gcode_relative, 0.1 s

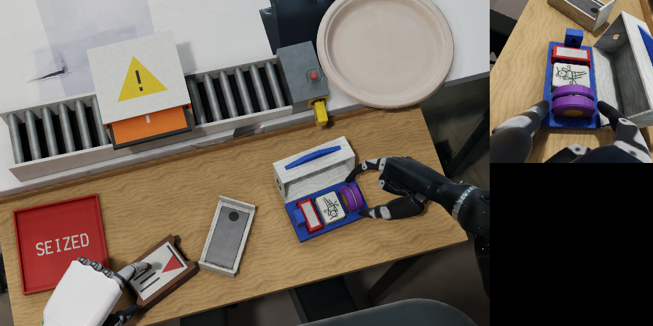R 416 -151 -24, -6 79 -61, 96 21 18, 47, tips -15 78 179, -17 142 189, -23 86 125, -40 84 125, -57 84 117. L 319 189 50, 15 -68 -71, 69 -45 57, 62, tips 21 84 170, 21 164 175, 26 105 118, 46 107 114, 62 108 107. Camera 123 74 1121, 31 -5 -95, -17 -99 0

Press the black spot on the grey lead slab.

T1 G91 G1 X-2.1 Y-3.7 Z8.3 A-0.1 B0.5 C0.1 S52.9
T2 G91 G1 X0.5 Y-2.8 Z0.0 A2.2 B-2.2 C-2.6 S66.0
